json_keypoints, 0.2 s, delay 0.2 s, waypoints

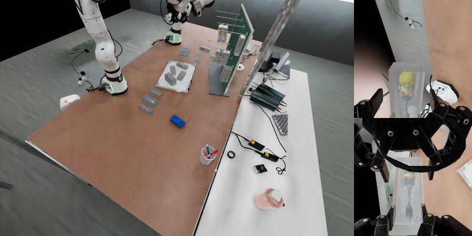R 220 -41 474, -62 44 -65, 63 -21 -75, 45. L 227 19 461, -77 -33 -54, 62 -20 -76, 76. Camera 851 -1152 876, -24 55 -80, 88 47 6
{"right": {"points": [294.3, -93.7, 551.2, 198.9, -34.0, 498.1, 240.2, -47.7, 449.1]}, "left": {"points": [320.1, 59.3, 526.1, 256.9, 10.0, 424.8, 197.7, 29.0, 497.8]}}

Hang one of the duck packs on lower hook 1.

{"right": {"points": [293.9, -93.7, 551.5, 211.5, -37.7, 483.4, 227.7, -43.1, 464.2]}, "left": {"points": [312.6, 60.0, 520.6, 251.0, 8.7, 419.1, 190.5, 29.2, 491.3]}}
